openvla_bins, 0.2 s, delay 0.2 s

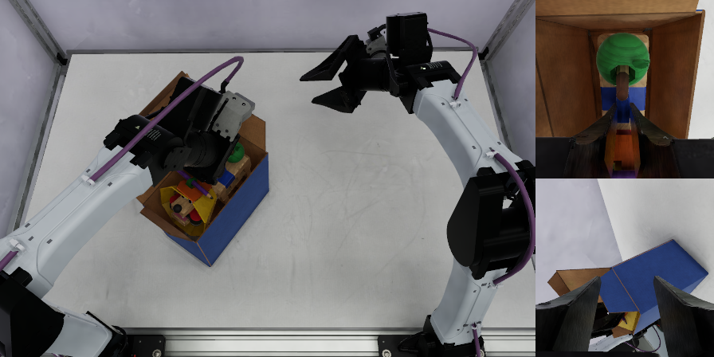R 90 -180 798, -73 -18 66, 45 60 66, 56. L -93 -19 770, 34 -2 94, 80 53 -28, 12. Camera 869, -1 -42 -91

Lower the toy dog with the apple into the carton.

128 128 128 128 128 128 162 128 131 133 128 128 128 0
